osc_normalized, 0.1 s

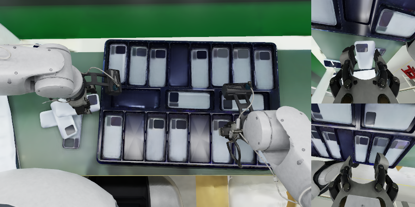R 228 -392 110, 9 11 -99, 7 -99 -10, 68. L 314 28 90, -8 -3 -100, -98 -16 8, 52. Camera 151 -196 900, 19 3 -98, 0 -100 -3

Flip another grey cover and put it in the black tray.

[0.044, 0.082, 0.020, 0.051, -0.050, 0.052, -0.14, 0.018, -0.030, 0.043, -0.070, -0.008, 0.007, 0.31]
